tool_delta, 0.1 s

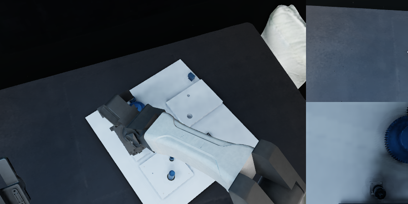R -38 724 229, -20 93 29, 81 -1 59, 6. L -294 547 79, -27 69 67, 92 -1 38, 74. Camera 755, 1 89 46, 100 -1 0

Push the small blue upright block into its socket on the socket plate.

R498500499501501500494 L500500500500500500500
